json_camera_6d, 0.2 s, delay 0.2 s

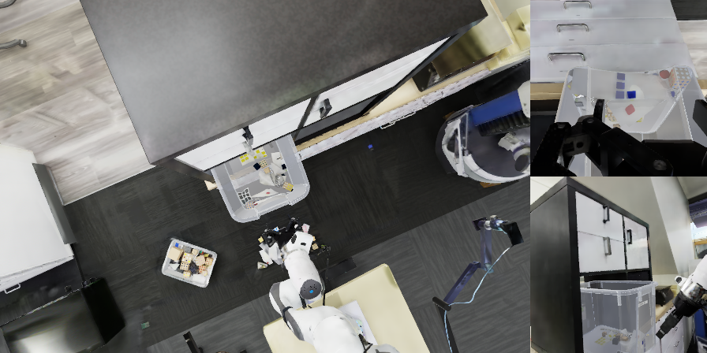R 49 172 1211, -25 -50 83, -92 39 -5, 88. Camera 1383, 0 -7 -100
{"arm": {"position": [0.049, 0.172, 1.211], "rotation": [0.295, 0.777, 0.556, -0.921, 0.386, -0.051], "gripper": 0.088}}

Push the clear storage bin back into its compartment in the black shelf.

{"arm": {"position": [0.054, 0.169, 1.208], "rotation": [0.307, 0.759, 0.575, -0.918, 0.396, -0.032], "gripper": 0.088}}
